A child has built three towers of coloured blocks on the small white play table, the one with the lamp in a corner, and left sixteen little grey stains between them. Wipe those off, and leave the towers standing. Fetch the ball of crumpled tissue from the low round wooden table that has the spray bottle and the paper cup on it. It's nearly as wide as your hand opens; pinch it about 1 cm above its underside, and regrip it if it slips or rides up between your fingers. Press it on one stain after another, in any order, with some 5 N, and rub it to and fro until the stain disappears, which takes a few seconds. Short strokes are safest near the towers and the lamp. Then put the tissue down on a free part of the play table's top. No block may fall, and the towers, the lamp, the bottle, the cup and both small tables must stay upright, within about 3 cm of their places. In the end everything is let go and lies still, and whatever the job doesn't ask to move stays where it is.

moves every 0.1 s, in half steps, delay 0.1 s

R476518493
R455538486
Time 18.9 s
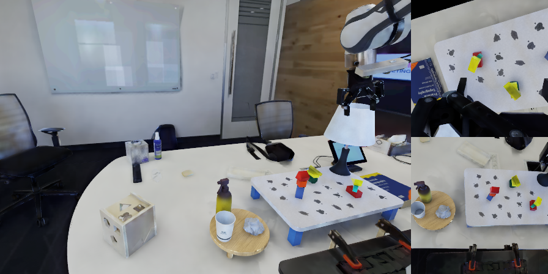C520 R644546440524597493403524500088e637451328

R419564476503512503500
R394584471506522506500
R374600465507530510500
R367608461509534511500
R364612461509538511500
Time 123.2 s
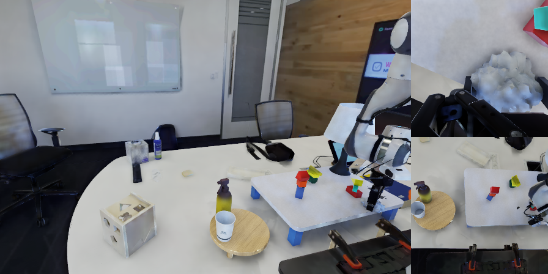C520 R679642435499600501572500570077e645480391

R559508522497446500490
R558510529497446500490
R554510537499444499490
R547510541499444499490
R537512545500444500490
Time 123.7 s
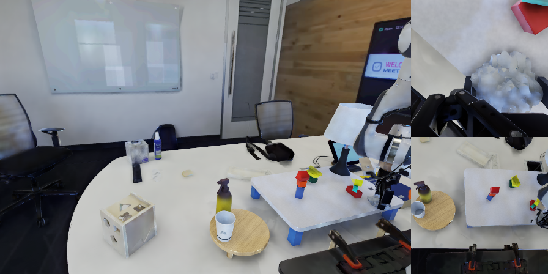C520 R690642440499600500541500591077e652482391

R531512548500446500490
R527512552500446500490
R529510559501444499490
R526512554499448499490
R521510547497454500490
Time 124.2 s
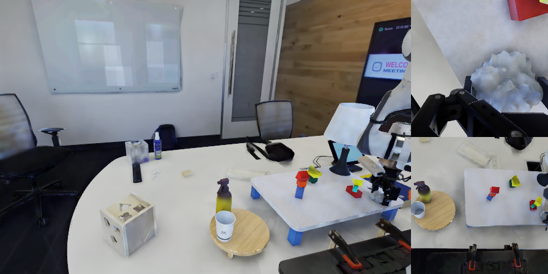C520 R696642447499600500509500600077e656485392

R517512540497460500490
R510512530497472500490
R507512524497476500490
R507510521497478500490
R509510523497478500490
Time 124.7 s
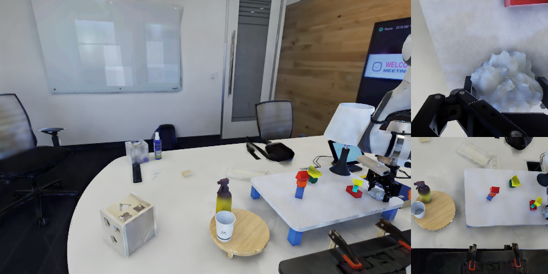C520 R698642452499600498493502600077e658487393

R509510523497478500490
R510510524499476499490
R507510524499480499490
R506512523501486499490
R504512518501492499490
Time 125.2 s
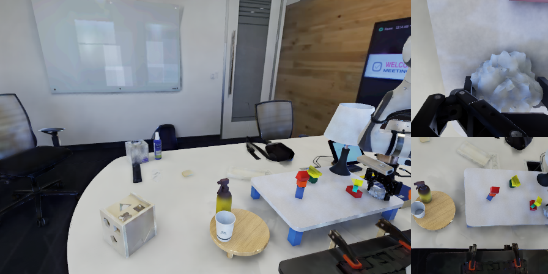C520 R699642454499600497481503598077e659488393

R501512513
R500510508
R500500500500500500490
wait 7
R510500521499488499490
R520500542494476497490
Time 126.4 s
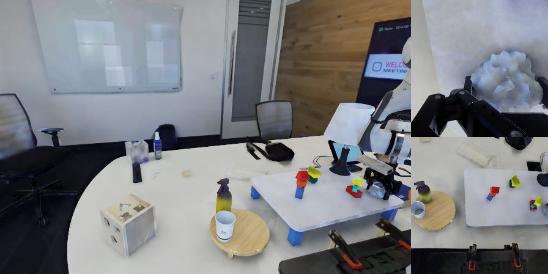C520 R700642455499600497479503598077e660489394

R543500539494478497490
R564504527497484497490
R557508511499492499490
R542510503
R492510503
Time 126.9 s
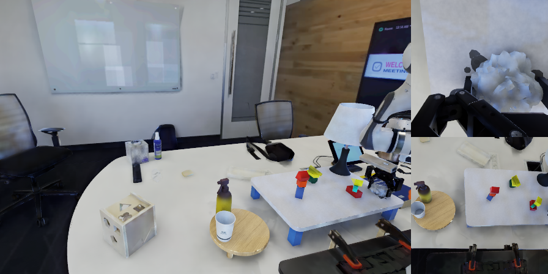C520 R706642460500600496471504596077e661492395

R448510507
R415510509
R411508507
R424506500
R445504490
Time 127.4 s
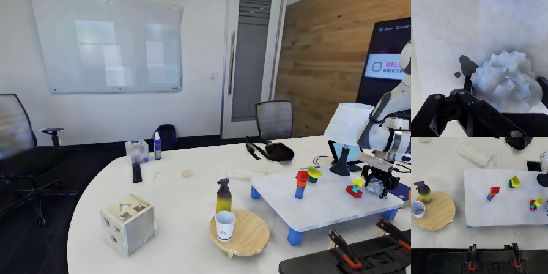C520 R701642463500600496470504595077e660492396

R493502482
R532502476
R564502473
R569502473
R555502479
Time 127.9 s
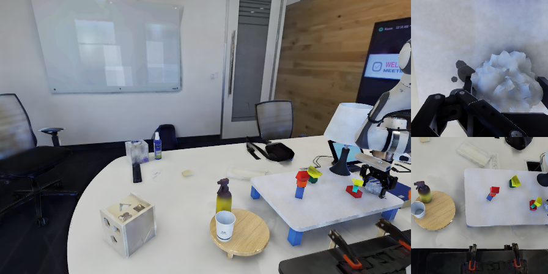C520 R704642461500600496471504596077e660492396

R530504487
R477506500
R438506506
R408506510
R405504507
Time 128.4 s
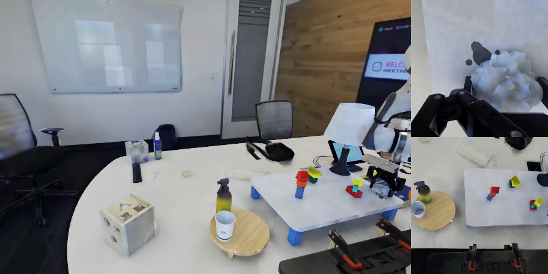C520 R707642461500600496471504596077e662493395

R422504499
R446504489
R498502479
R538500476
R568500471
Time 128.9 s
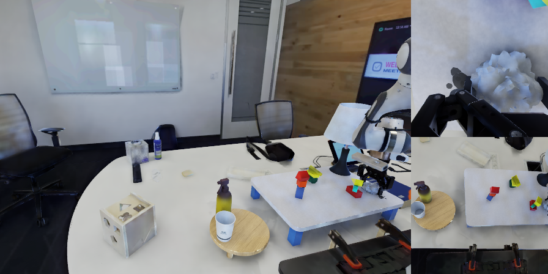C520 R699642463500600496470504595077e659492396

R572500473
R555502479
R528504489
R477504500
R438506509
